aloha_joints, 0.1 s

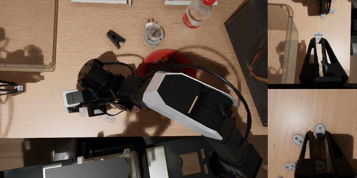R joints 53 127 -60 -11 19 -37, 218 59 19, -4 61 -79, 100 5 -1, 19. L joints -4 97 -61 42 -44 86, 254 192 180, -4 -72 -70, -100 6 -1, 8. Camera 149 -19 850, 10 -9 -99, -14 -99 8
[-0.074, 1.699, -1.062, 0.730, -0.765, 1.500, 0.07, 0.923, 2.216, -1.045, -0.187, 0.331, -0.650, 0.17]

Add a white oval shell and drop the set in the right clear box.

[-0.073, 1.700, -1.064, 0.734, -0.765, 1.502, 0.03, 0.922, 2.216, -1.044, -0.188, 0.331, -0.652, 0.18]
